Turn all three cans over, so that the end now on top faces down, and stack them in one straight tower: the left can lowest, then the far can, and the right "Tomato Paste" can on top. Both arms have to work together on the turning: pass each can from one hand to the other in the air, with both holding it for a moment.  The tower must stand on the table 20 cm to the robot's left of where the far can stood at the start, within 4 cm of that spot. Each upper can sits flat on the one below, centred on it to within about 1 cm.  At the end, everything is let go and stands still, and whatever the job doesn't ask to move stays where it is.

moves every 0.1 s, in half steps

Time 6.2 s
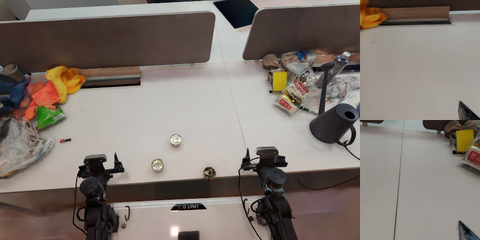C558 R578706338504524597599485499088 L415702335484523596599505515088

R488500497494494498500
R476498497488488495500
R458494492486484495500
R446490491486482495500
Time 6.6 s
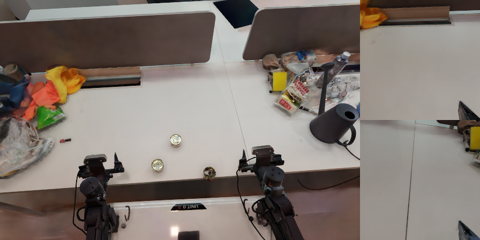C558 R571706337496532595598483510088 L415702335484523596599505515088

R438494489486486495500
R435494487488490495500
R452492490492496498500
R454490492494500498500
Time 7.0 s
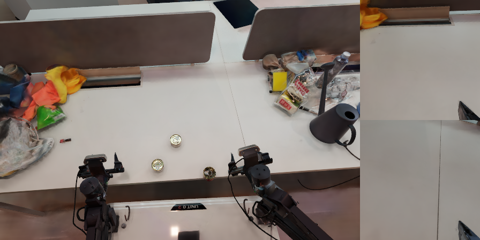C558 R559706334487540591596480522088 L415702335484523596599505515088

R442492491492498498500
R436490491492496500500
R438486493494496502500
R434488493494496502500
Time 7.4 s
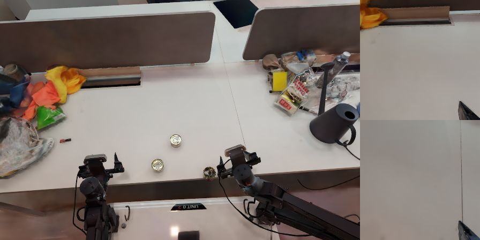C558 R546706331483548586593479530088 L415702335484523596599505515088

R434490493494496502500
R434490493494496502500
R430492492494494502500
R432494491494494500500
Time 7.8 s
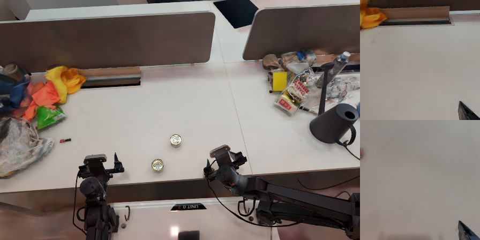C558 R532706329478554582590479538088 L415702335484523596599505515088

R432494491494494500500
R430496490492494500500
R434498491492494500500
R432502489492492498500
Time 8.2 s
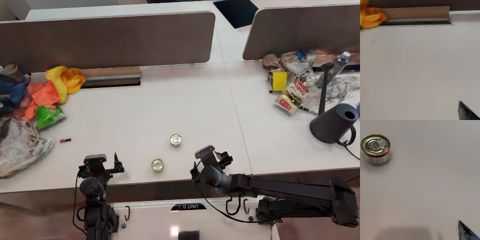C558 R519706327475558577588480544088 L415702335484523596599505515088

R429504486490490497500
R431504486490490497500
R431506486488490497500
R429508486488488497500
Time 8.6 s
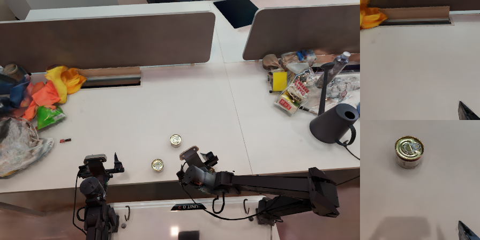C558 R505708325471564571584482551088 L415702335484523596599505515088

R439508487490490497500
R439510485490488497500
R435512485486486495500
R454508490490490497500
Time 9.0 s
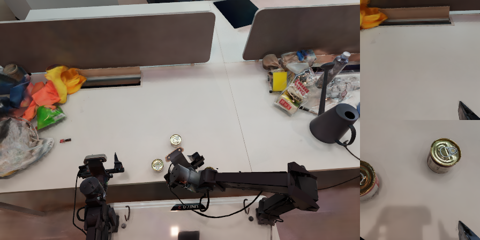C558 R493710323466570563580485559088 L415702335484523596599505515088

R462508490490488495500
R460510490490486494500
R468506492492488496500
R476508493490488495500
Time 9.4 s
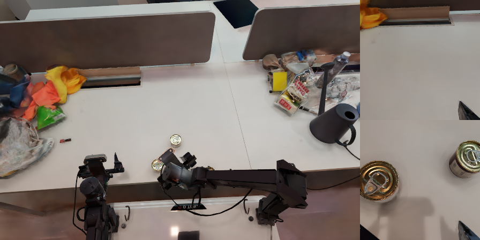C558 R486712322464574556575487565088 L415702335484523596599505515088

R476508495488488495500
R480506495490490495500
R484506495492490496500
R486506495492488496500
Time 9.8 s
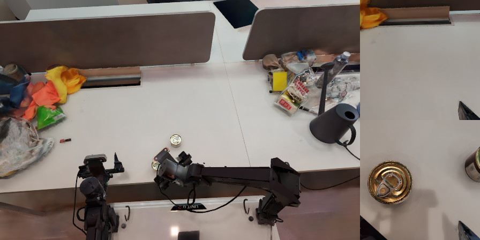C558 R483713321462578549571490570088 L415702335484523596599505515088

R486506495490488495500
R486504495488486495500
R488506495488484495500
R492504496490488495500
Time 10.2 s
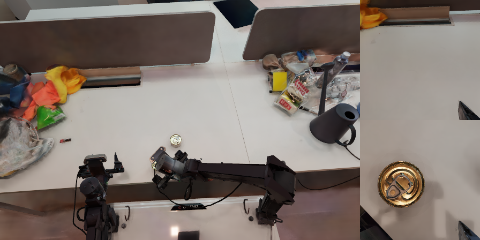C558 R480715321460583539564495577088 L415702335484523596599505515088

R494504496490486495500
R494502496488484495500
R496502496490488495500
R500500496496494496500
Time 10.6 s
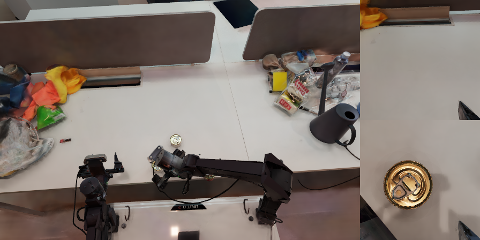C558 R479716320459586531559498581088 L415702335484523596599505515088

R502498496
hold
hold
hold
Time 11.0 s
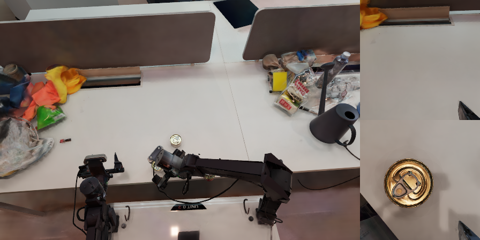C558 R479716320460586530558498581088 L415702335484523596599505515088

hold
hold
hold
hold
R490496507
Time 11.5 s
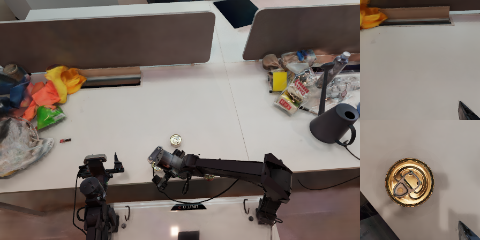C558 R479715320460586530558498582088 L415702335484523596599505515088

R481494515
R471510523
R471528527
R473540523
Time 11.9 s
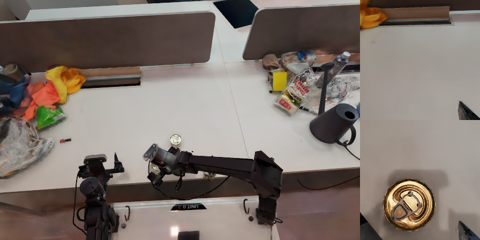C558 R474718324461587531558497582088 L415702335484523596599505515088

R475540519
R477536513
R481530511
R486520509
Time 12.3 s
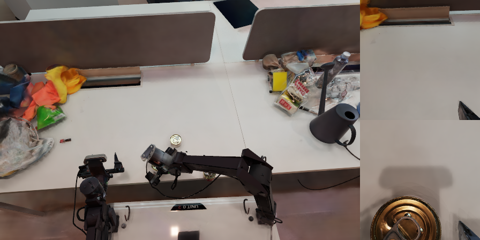C558 R471725326461587531558497582088 L415702335484523596599505515088

R488514507
R490508505498500504482
R492506504498500504482
R496504502500502502460
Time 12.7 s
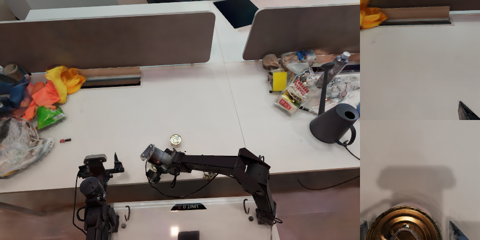C558 R470726327460586531558498581065 L415702335484523596599505515088

R496502500500500502466
R498502500500500502479
R498502502500500502486
R498502502500500502486
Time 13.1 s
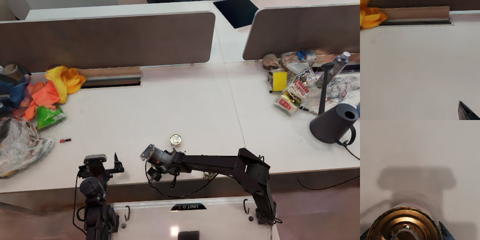C558 R470726327460586531558498581052 L415702335484523596599505515088

R498502500498500500486
R500492500496502504490 L506498500502512498500
R500484500492504508490 L512498501504524496500
R502468500483506519490 L528494503504536496500
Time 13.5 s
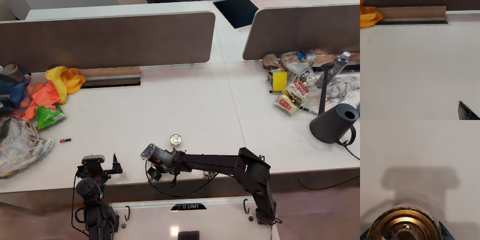C558 R470725327458586528559502581052 L415702335490524597600503509088

R502452502477510529490 L538488504506540496500
R500438506474510537490 L546482504508540498500
R501434510474512539490 L552478505510540499500
R507432512472510537490 L560474505510538499500
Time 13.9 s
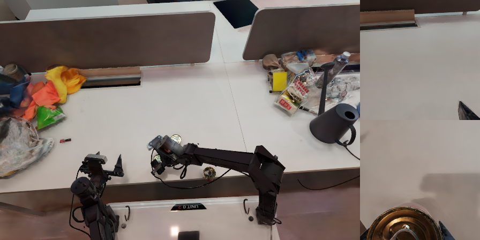C558 R471718329445581520562523575052 L421701335511522597599499489088

R509432514472510537490 L566472503510536499500
R515434519472510537490 L574470506510534497500
R517438521474510537490 L578468508508534496500
R509456512483506525490 L550474507508520498500
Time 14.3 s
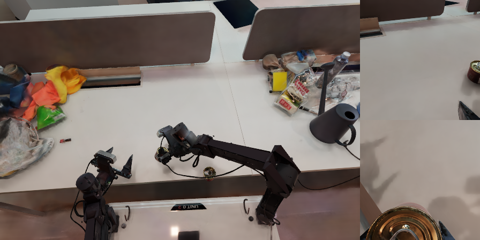C558 R475707333429570512560550563052 L436698336535518592593498465088

R509460512485504525490 L548472506508516498500
R513460513481504527490 L560474509506520496500
R513460517483504525490 L560474509506520496500
R511460519483504527490 L559468513510518497500
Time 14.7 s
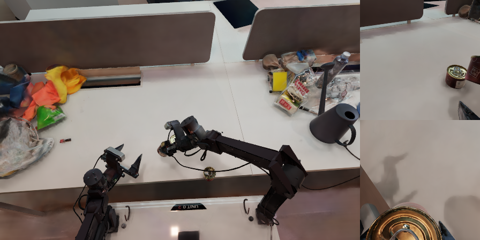C558 R478702337421561509555564554052 L447696337547516587588497453088

R513462515480504531490 L565468515510520497500
R513464513483504527490 L559468513510518495500
R513462517483506529490 L559466515510520495500
R513460517480504533490 L567468515510524495500
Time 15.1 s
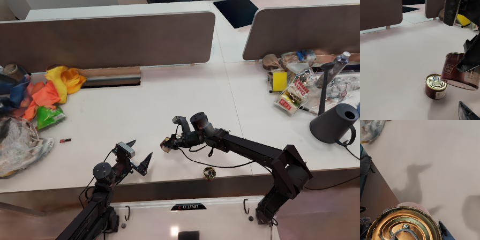C558 R482699340413549506547578542052 L460694340559514579580496441088

R509468510483502527490 L551472513510518495500
R509468510485504527490 L547472512510520495500
R508470508483504529490 L547476512508524494500
R508472508485502525490 L544478508508522494500
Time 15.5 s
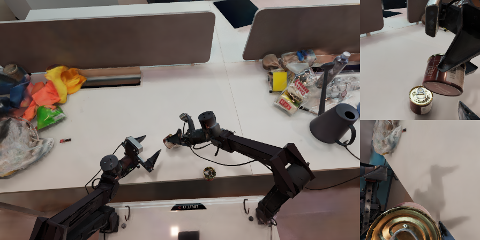C558 R484696343407536506536588530052 L468692342569511572572496431088

R505472510485504527490 L538480504508522494500
R506478506485504527490 L534482506508524494500
R504482504485502525490 L530484504508524494500
R502480504491500518490 L520484501506516494500
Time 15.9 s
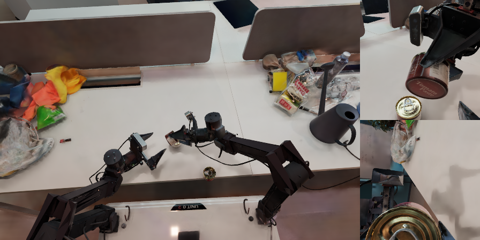C558 R486694345403524508525595520052 L474691344578508562563496422088

R502482502491502518490 L516486499506516494500
R502484502487502519490 L518488501506518496500
R504486502485504523490 L520488501506522496500
R502484502489502519490 L514488501506518496500
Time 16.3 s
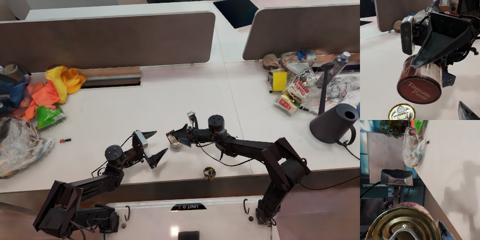C558 R486693346402515509516598511052 L477690344584505554555496416088

R502482502487504523490 L514490499506522496500
R504480504480506531490 L516490499506530494500
R504484502487504523490 L512490497506522496500
R502482502497502514490 L506490494504512496500
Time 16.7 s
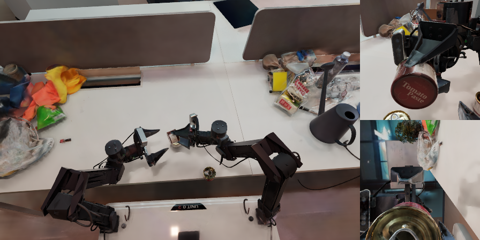C558 R487692346401503512503600500052 L479690345590503544544497410088

R500484502502500506490 L502492496
R500492500 L502494496
R500494500 L502494496
R500494500 L502494498
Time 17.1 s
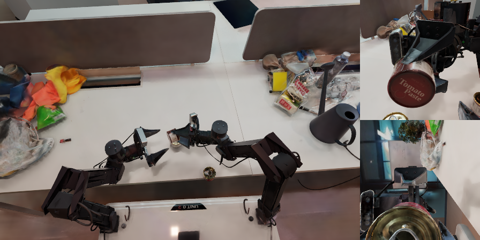C558 R487691346401502512502600500052 L479690345590502543543497410088

R500494500 L502496498
R500496500
R500496500
hold
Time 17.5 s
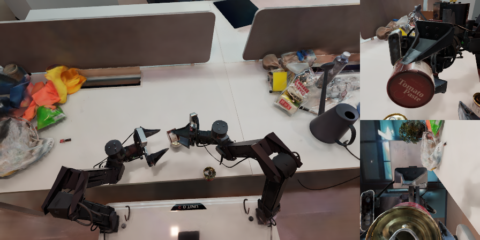C558 R487691346401501512501600501052 L479689344591501542542497409088

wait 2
L514498507
L527498511
L535500518
L535502520
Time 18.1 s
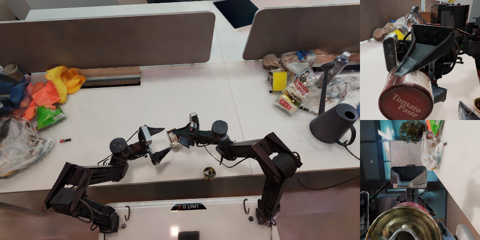C558 R487691346401501512501600501052 L484688346591501541541497409088

L531502518
L525504515
L515506513500496502482
L510504508500496502482
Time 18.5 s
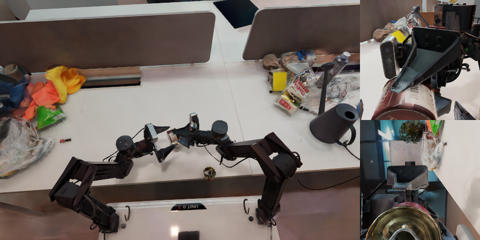C558 R487691346401501512501600501052 L489688348591501542542498409076

L506504506500498502460
L502506504498498502465
L500506504498498502479
L500508500498500502485
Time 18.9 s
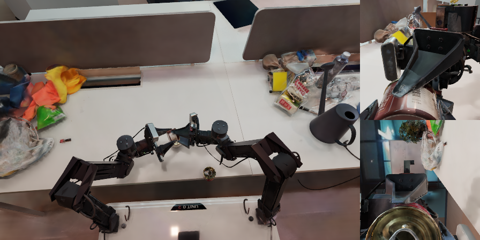C558 R487691346401501511501600501052 L489688349591501542542498409052

L500508500498498502485
L500506502498498502485
L500506502
L500506500
L500506500
L500506500
R500500500502500500516 L500506500
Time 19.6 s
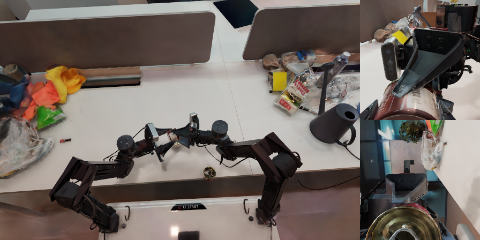C558 R487691346401501511501600501053 L489688349590501543543498410052

R500500500500500500516 L500506500
R500500500500500500511
L500494500
L500494500
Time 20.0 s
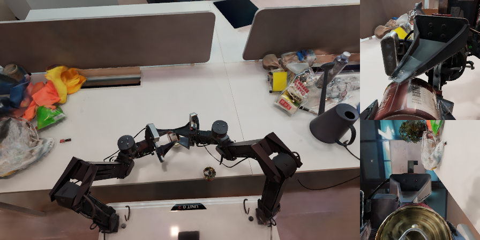C558 R487691346401501511501600501067 L489690349590503543543497410052

L500494500
R506500502502500496521 L490494497500500502490
R512502505504500492521 L480496495496500506490
R518510507511498479512 L462502490487496517490
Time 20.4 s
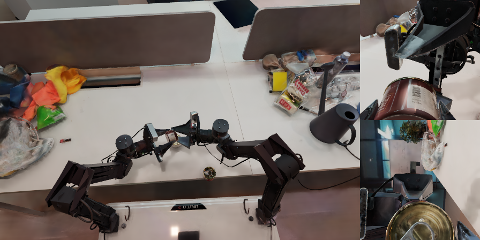C558 R488689347401503512504600505087 L487689348589507544545496411052

R520520509516496467500 L451510487481494527490
R520528507518494459500 L438520491474492535490
R522540505518494457500 L432528495472494537490
R520548503516496459500 L430534496472494535490
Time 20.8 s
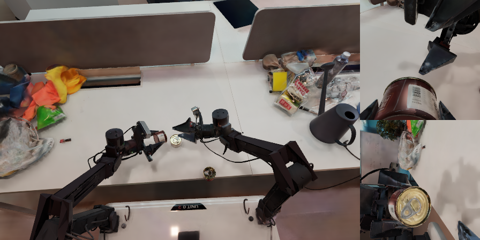C558 R491691349403523511525595518087 L474693349582531548552493415052

R516550503516496461500 L432536497472496531490
R510540501510498470500 L454524496481500521490
R508538498512496471500 L454522500483500521490
R504540498514496469500 L446528507481498525490
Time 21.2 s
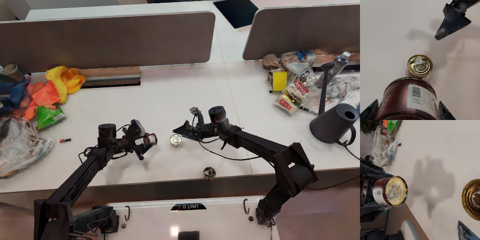C558 R493697351409539513542587528087 L463698350574551545557490418052

R504534498511496475500 L454522508485496521490
R504538496510496470500 L454528506483496521490
R502544498512496465500 L447532509479496525490
R502536496509498474500 L460522508485496519490
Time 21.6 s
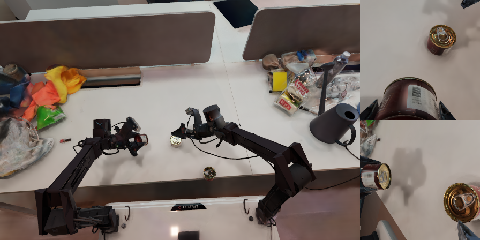C558 R493700351416552516554575537087 L453704352562566541562490422052

R504538494509498472500 L466524504483496521490
R504540496514496467500 L460528508479496525490
R502542494516496459500 L453536512474492533490
R506542496516496459500 L460534506474492531490
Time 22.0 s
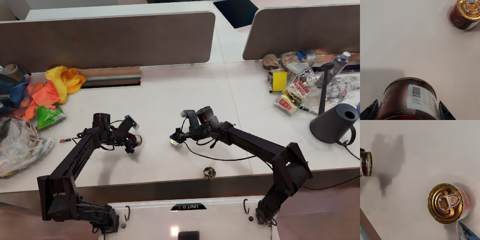C558 R492704352425563520565562545087 L446710355550579535567491426052

R508534496510498470500 L478520501483496519490
R508532496510498470500 L484518499483496519490
R506530496510498468500 L486518501481494523490
R504526492507496472500 L488514501483494519490
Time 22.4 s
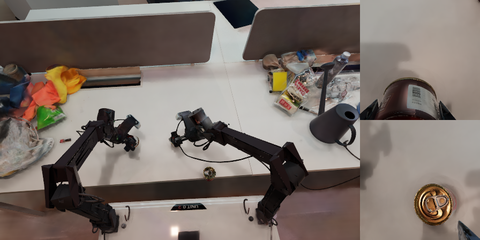C558 R492707352438574527574543552087 L441715356533591526571494429052

R508528494507498472500 L488514497481492519490
R510528495510498470500 L490512497481492519490
R508528494510498470500 L492512496481492521490
R510528495512498467500 L492512494479490525490
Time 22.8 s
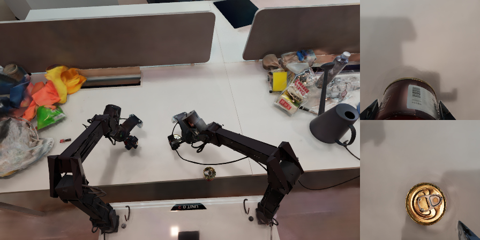C558 R492710352449580532578527556087 L439718357520597517574497433052

R510528497516498463500 L494512494475490529490
R510522495510498470500 L496508492481492521490
R512520497510498470500 L495504488479490521490
R514520499514498465500 L495504488475488527490
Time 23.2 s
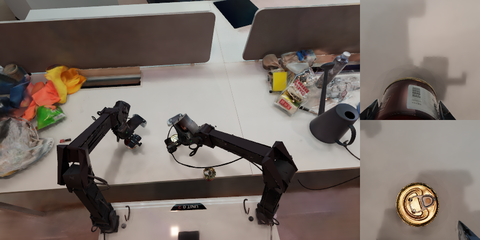C558 R492711352463584540580508559087 L439720357504600506577501437052

R512520495510498470500 L497502490481492521490
R514516495503498482500 L497500486490496509490
R514512497498500492500 L495496490496498502490
R512512497498502494500 L496494494
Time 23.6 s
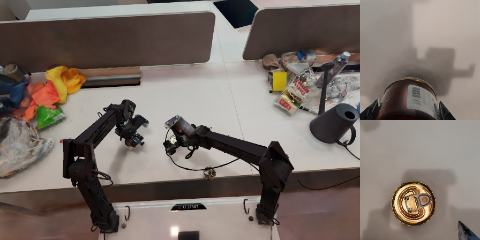C558 R492712352468585542580500560087 L439721356498600501578502438052

R510512497496502494500 L498494494
R510512497496502494500 L498494494
R508510496 L498496496
R506506498 L498496498
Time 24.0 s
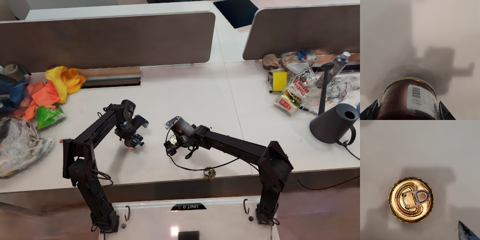C558 R493713351470586542580499560087 L438721355497600500578502438052

R502504500
hold
hold
hold
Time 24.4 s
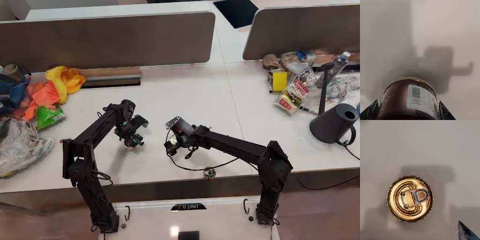C558 R494714351471586541580498560087 L438721355497600500578502438052

hold
R498504502 L500506500
R496508504 L500510500
R496512506 L500516500
R494510510 L500518498
R492510510 L500520500
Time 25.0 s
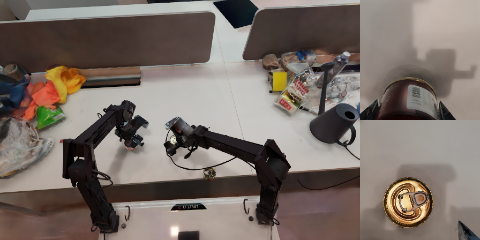C558 R493716352472587541580498560087 L438722355498600500579502438052

R492512508 L500520500
R492510508 L500522500
R492510508 L500522498
R492510508 L500522498
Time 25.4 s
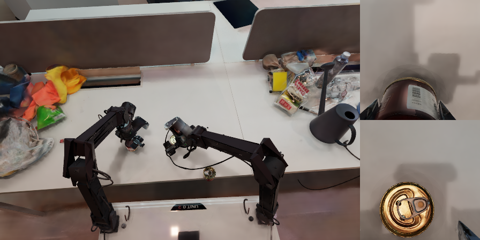C558 R493718354472587541581498559087 L438725355498600501579502438052

R492510508 L500522498
R492506506 L500522500
R494500502 L500522500
R494498502 L500522498
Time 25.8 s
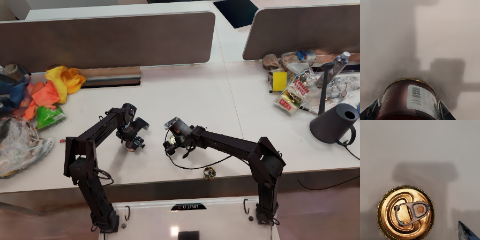C558 R492720354472587541581498559087 L438727356498600501579502438052

R500500500500500500500 L500500500
hold
hold
L500506498
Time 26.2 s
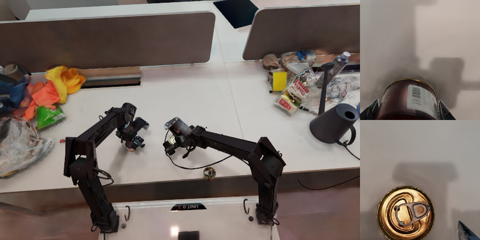C558 R492720354472587541581498559087 L438726356498600501579502438052

L500506498
L500506498
hold
hold
hold
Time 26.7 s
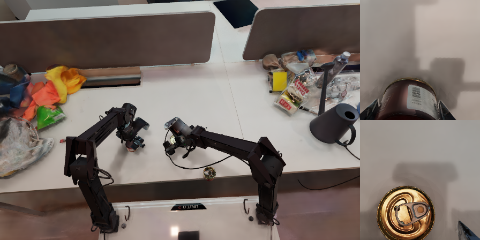C558 R492720354472587541581498559087 L438727356497600500579502438052

R496504502 L500502500502500500536
R494508506 L500502500502500500536
R490516509 L500500500502500500527
R487520513 L500498502502500500507
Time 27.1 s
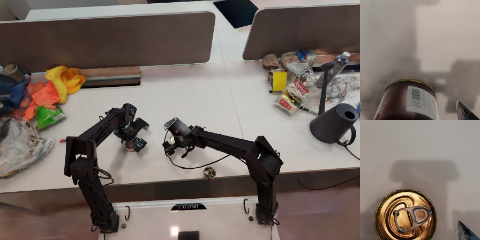C558 R491722355473587541581498559087 L438727356497600500579502438086

R487520513
R489518513502498502500
R489512511
R490510509
